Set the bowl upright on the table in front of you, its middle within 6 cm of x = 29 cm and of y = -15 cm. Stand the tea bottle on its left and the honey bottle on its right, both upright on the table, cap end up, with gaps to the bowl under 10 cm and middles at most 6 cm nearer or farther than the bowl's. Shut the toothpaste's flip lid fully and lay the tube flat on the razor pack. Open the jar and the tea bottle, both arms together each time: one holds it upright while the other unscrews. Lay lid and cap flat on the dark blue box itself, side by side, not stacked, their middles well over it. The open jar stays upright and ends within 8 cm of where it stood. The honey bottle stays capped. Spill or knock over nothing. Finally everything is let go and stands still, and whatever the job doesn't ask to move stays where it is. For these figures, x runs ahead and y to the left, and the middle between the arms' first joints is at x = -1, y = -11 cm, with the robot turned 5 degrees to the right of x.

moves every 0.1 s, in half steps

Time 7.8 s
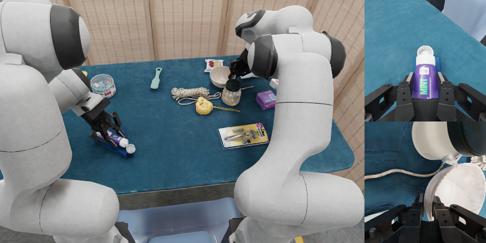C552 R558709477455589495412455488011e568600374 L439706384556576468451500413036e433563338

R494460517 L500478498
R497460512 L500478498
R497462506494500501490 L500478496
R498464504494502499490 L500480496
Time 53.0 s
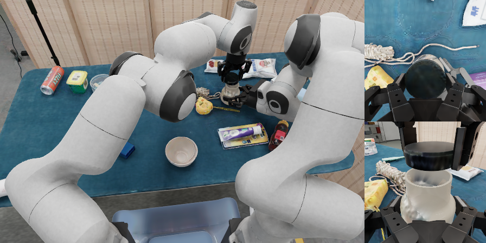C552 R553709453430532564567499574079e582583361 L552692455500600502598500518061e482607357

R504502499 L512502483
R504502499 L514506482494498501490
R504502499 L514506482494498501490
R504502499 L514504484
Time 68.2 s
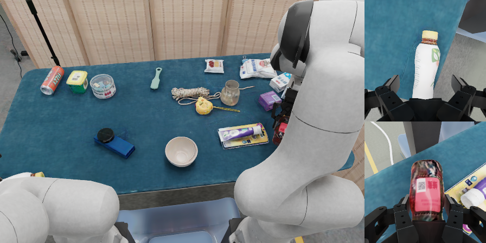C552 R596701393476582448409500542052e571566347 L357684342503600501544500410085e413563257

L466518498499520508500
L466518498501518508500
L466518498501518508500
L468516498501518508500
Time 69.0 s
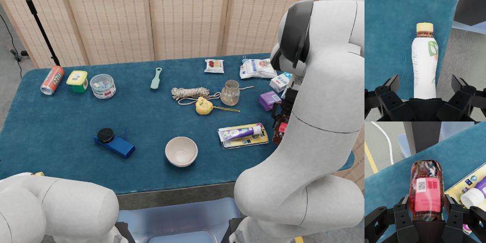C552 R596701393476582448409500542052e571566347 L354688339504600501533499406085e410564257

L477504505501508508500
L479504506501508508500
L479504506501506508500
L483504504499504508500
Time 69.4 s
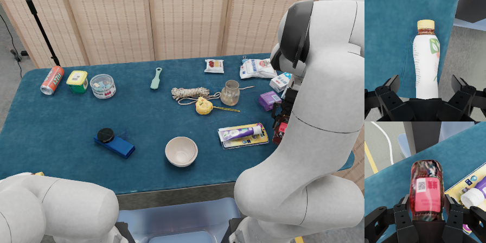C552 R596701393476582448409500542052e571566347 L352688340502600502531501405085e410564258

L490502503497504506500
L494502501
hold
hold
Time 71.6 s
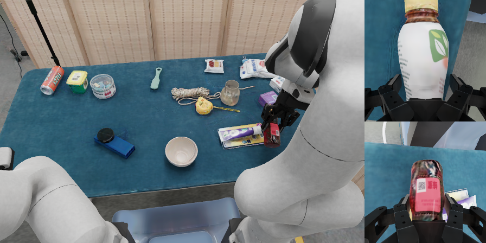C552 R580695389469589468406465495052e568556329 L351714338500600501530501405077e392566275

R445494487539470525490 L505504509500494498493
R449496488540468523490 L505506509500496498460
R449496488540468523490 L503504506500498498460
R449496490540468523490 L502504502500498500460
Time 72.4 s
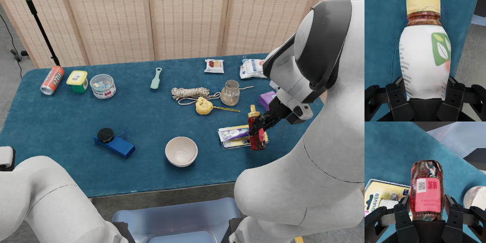C552 R565694384452586484428451450052e566553318 L351715339500600502532501405057e391567274

R451496492538470521490 L500468500
R453498492538470519490 L500440498
R453498492536472519490 L501414494
R462498495529478514490 L500422482
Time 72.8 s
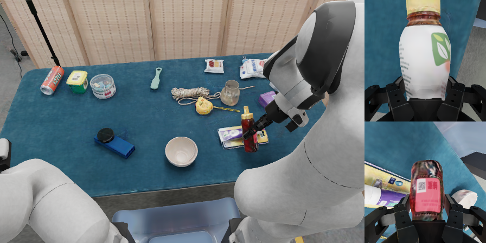C552 R559693382444582490444454431052e566552316 L351707343500600504534503406056e395565272

R460498495529478514490 L503450472494504501490
R456498497530476516490 L510480469492504499490
R450498494532472520490 L515496476494504497490
R447496491534470522490 L514500482494504497490
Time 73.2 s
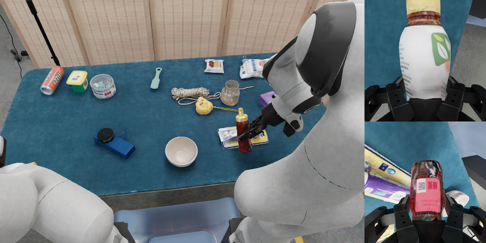C552 R553693381438578493459461417052e566552315 L350702341499600503534503406056e401562271

R445496489533468524490 L510498485496504498490
R445498489533468524490 L508498487496504498490
R445500489533468524490 L504498486
R447502489531468524490 L501498490
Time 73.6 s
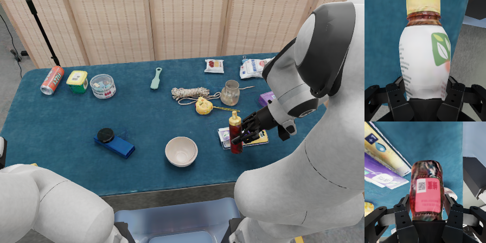C552 R546692379430571494480473406052e565552315 L351702340500600502532501405056e402561272

R447506491531468524490 L501500494
R449508492531468524490
R449512492531468524490
R449514492531468526490
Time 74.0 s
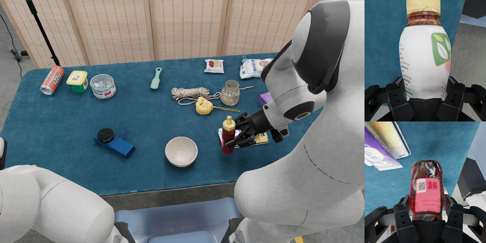C552 R539692376423563493500489401052e565553319 L351702339500600500532500405056e403560273

R446522493526472521490
R448528496518478516490
R458530501513486512490
R469534506505492507490
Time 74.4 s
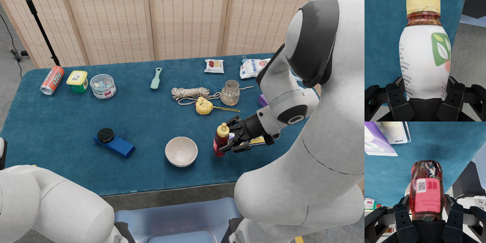C552 R533694374419558490513500401052e565554324 L351702339500600500532500405056e403560273

R481534510
R490534513
R492530513 Le494508485
R494530513 Le494508485
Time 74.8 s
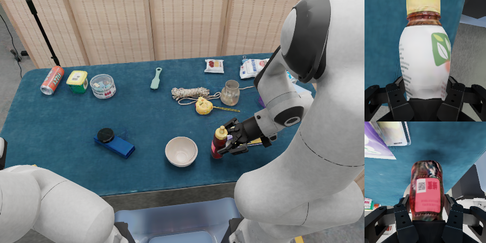C552 R532697374419557489514501401052e565556328 L352702339500600501532500405056e403560273

R492530513
R493526511
R493526511
R493528511 L494500497
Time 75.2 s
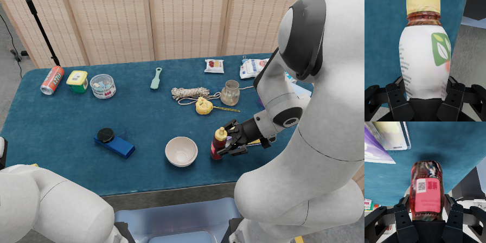C552 R532699374418556489514501401052e565557331 L352702340501600502532501405056e402561272

R495526511 L494498497
R495522511 L496498498
R495520509
R495516509
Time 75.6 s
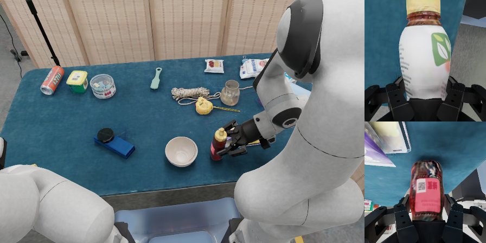C552 R532700374418556489515501401052e565558333 L351702339501600501532501405056e402561271

R495516509
R495514509
R495514507
R497512506
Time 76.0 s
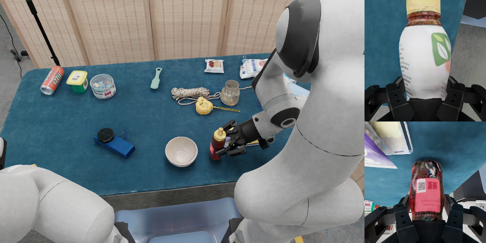C552 R531702375418556489514501401052e565558334 L351702339501600501532501405056e402561271

R500508504
hold
hold
hold
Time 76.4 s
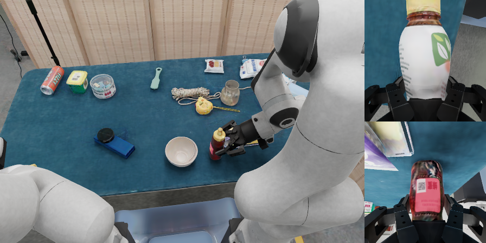C552 R531702375418557489513500401052e564559335 L351702339500600501532501405056e403561271

hold
L514474502501502492490
L526446505502504484490
L535422510505506474490
L527438511507506477490
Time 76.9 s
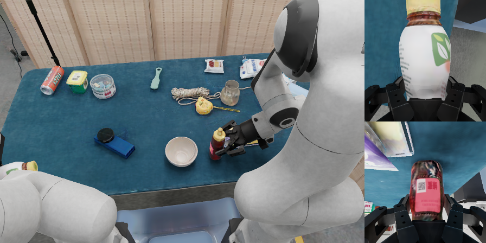C552 R531702375418557489514500401052e564559335 L354695339506600498532496405056e406562266

R502500498500500500528 L534436516511508473490
R502500498500500500528 L548432520512508467490
R502500498500500500528 L562424524511510463490
R502500498500500500520 L549438524512510471490
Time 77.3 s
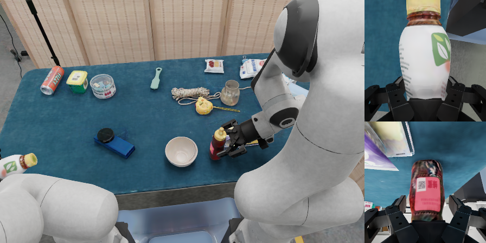C552 R531702375418557489514500401074e564559335 L360686340518598499529493405056e408565257

R502500498500500500511 L559446527512510469490
L573450527512510465490
L589450529511512461490
L572460525510510469490
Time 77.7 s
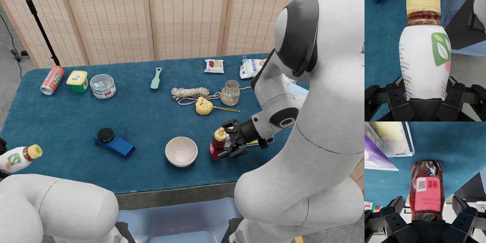C552 R531702375418557489514500401080e564559335 L368680342530595500526491404056e408569251

R508492499 L577466528512510467490
R516484500 L585468531512512465490
R522478501 L601468534511512459490
R520476498 L583474532510512467490
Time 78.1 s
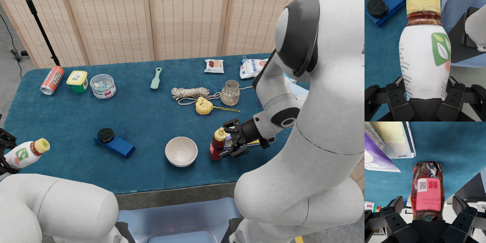C552 R532702376418557490513501401080e565558335 L377676343541591501523490403056e407571249

R528464499 L588478535510512467490
R534454498 L596482536511512463490
R542444499 L610482536511512459490
R532448498 L591486531510510465490e471512505
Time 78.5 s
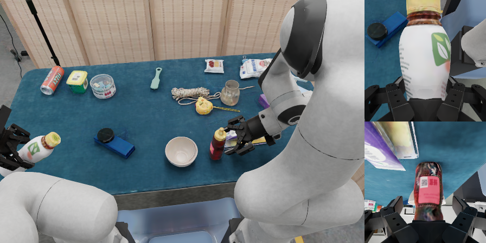C552 R537699377419558491513503401080e566557331 L389674347553585500518489402056e404573249

R535432496496498501500 L593488530511510463490e469514506
R535418494496496500500 L599490530511510461490
R541404495498494498500 L609490531511510457490
R531418496 L589490529511508463490
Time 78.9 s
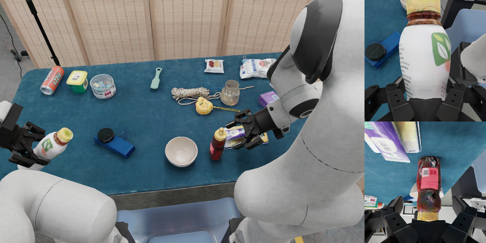C552 R543690378420559490515504401080e567554322 L401673350564577499513488402056e400574250

R517410492501492492486 L593488530511508463490
R506406485504486486486 L597486530511508459490
R496396481506482483490 L609486533512508455490
R492414481504486484500 L591488529509506463490
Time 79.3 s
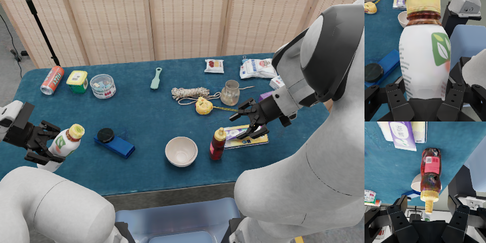C552 R545678380424564488521507403066e566551310 L412673352574567498508488401056e395576251

R479416475504484482500 L593488530509506463490
R465418470504482480500 L597488534511506461490
R456416466507480477500 L608490537511506457490
R466434468504484480500 L588492535511502463490
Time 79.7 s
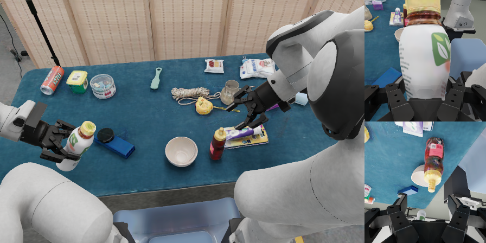C552 R540667380430570486530511405066e564551296 L424673354582556494502488401056e388579254

R456442464505484478500 L592494535511502463490
R446448461505484476500 L596494536511502461490
R434450462507482475500 L606494539509502457490
R448464463505486478500 L588494535509500463490
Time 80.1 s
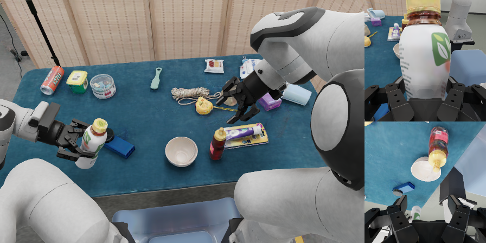C552 R531658378437576484540513409066e562552284 L435674357589545492497490401056e380584259

R446472465505486476500 L591496533509500463490
R442482467507486475500 L594498536509500461490
R431486469510484471500 L604502537507500457490
R449492476507488475500 L587498531507500463490
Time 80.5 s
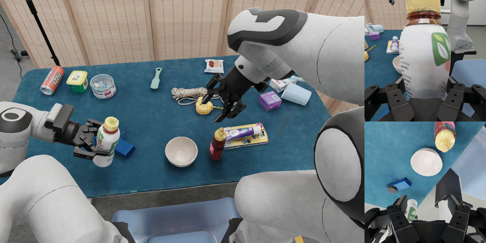C552 R520654375446582482549513414066e561553278 L446675360594533490492492401056e372590266

R446496477509488475500 L589508531505500460490
R444498481511488473500 L587516531505500460490
R432498482514486471500 L591526533505500456490
R447498485509488475500 L575518531505498462490
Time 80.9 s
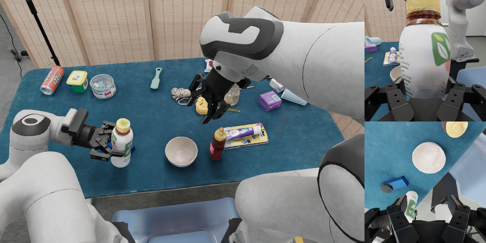C552 R509653372455587483557513419066e560554275 L457679362597520487488495401056e363600276

R443498487511488475500 L565520532502498466490
R441500491511488473500 L555526529502498468490
R429502491514486471500 L551536526502498470490
R442504493509488477500 L541530523501496474490
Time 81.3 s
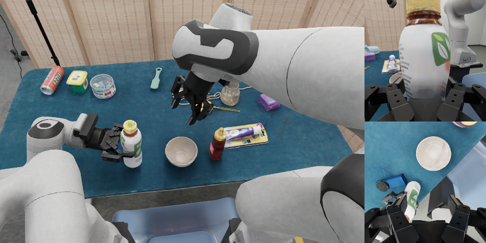C552 R498652370465592485565513425066e559555274 L463684364599509486486497401056e358610284

R438504494509488477500 L534526518502496480490
R434506498511486475500e475492527 L524522515502496486490
R424508499514484471500 L517526510501496490490
R438508498509488477500 L515522506501496494490
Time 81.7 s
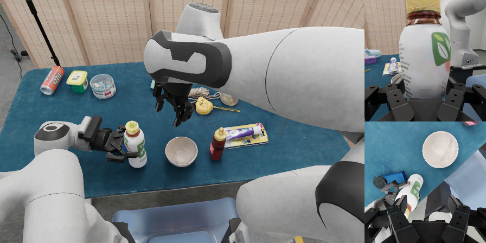C552 R488653368475596488573511432066e557554276 L465687366599504486486498401056e356616288

R434506498509488477500 L516520502501496494490
R431506502511488477500 L516516500503496494490
R421506502513486473500 L516516500
R435506502511490479500 L516514500
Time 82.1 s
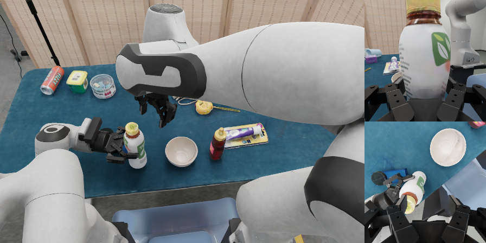C552 R478653367484598492578508438066e554553279 L465689366599504487487498401056e355617289

R435506502508490481500 L518514500
R445506505508492483500 L518514500
R449504508508494483500 L518512500
R453504508508494483500 L518512500
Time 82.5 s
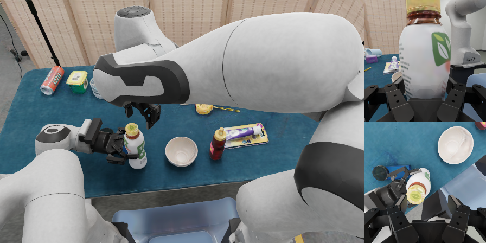C552 R468653365492600496583504445066e551552285 L465690366599503487487499401056e355618289

R461504509506496485500 L518512500
R468504512506498487500 L518512500
R478504513505500489500 L518510500
R488504513503502490500 L518510500
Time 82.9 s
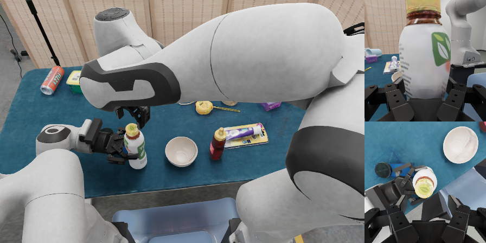C552 R463653365496600498585502448066e549552290 L465690366599503487487499401056e355618289

R496504514503502492500 L516512500
R503504512503504492500 L516516500
R504502513503504492500 L514518500
R507502511503504492500 L512518501
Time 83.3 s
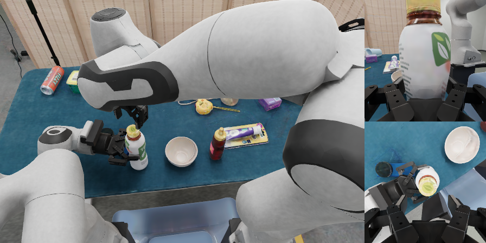C552 R461653365497600498586502449066e548552291 L465692366599503487487499401056e355619290

R507502511503504494500 L512516501
R507502509501504494500 L510514501
R505502505 L510512499
L510508499
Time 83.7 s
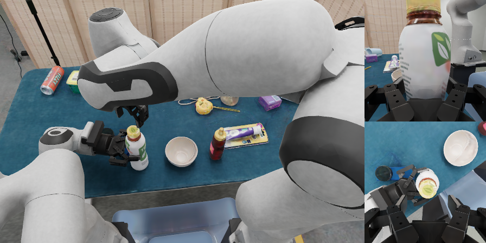C552 R462653367499600499585501447066e547552292 L466693366599502487487499401056e355620291

L510508499
L508508499
L508508499
L508508499
